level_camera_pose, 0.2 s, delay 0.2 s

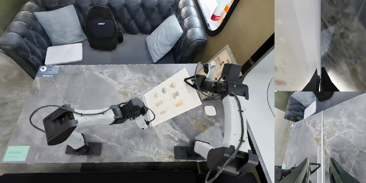R 249 606 405, -65 51 57, 69 70 17, 31. L 47 808 340, 62 67 42, -68 72 -13, 4. Camera 900, -1 87 50, 100 1 0
R562651351435551557569570517031 L512702335562567542432572487004

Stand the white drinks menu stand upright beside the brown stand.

R563653351436552557570570515013 L512702335562566542432572487000
